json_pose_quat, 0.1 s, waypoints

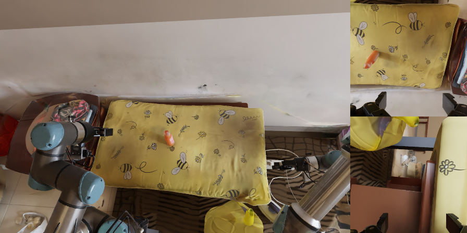R 414 -317 379, -9 99 -13, -10 12 99, 88. L 368 461 902, 46 0 -89, 1 100 1, 87. Camera 19 20 1687, 46 16 -87, 9 -99 -13
{"right": {"position": [0.414, -0.317, 0.379], "rotation": [0.001, -0.068, 0.748, 0.660], "gripper": 0.088}, "left": {"position": [0.368, 0.461, 0.902], "rotation": [0.237, 0.008, 0.971, 0.003], "gripper": 0.087}}

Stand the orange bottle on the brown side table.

{"right": {"position": [0.452, -0.335, 0.439], "rotation": [0.015, -0.002, 0.715, 0.699]}}
